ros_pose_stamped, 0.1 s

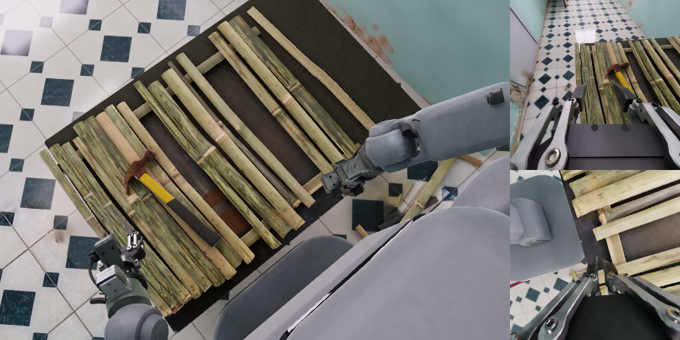R 191 -251 51, 5 25 -97, 98 -17 1, 12. L 416 220 182, 75 -11 -65, -15 -99 0, 50. Camera 140 43 1157, 19 -15 -97, -62 -78 0
right_pose: {position: {x: 0.1909, y: -0.2511, z: 0.0513}, orientation: {x: -0.759, y: -0.638, z: -0.103, w: 0.080}}
right_gripper: {position: 0.0124}
left_pose: {position: {x: 0.4159, y: 0.2196, z: 0.1820}, orientation: {x: 0.905, y: -0.067, z: 0.419, w: 0.031}}
left_gripper: {position: 0.0498}

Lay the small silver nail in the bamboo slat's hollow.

right_pose: {position: {x: 0.1893, y: -0.2500, z: 0.0383}, orientation: {x: -0.759, y: -0.638, z: -0.102, w: 0.081}}
right_gripper: {position: 0.0119}
left_gripper: {position: 0.0504}
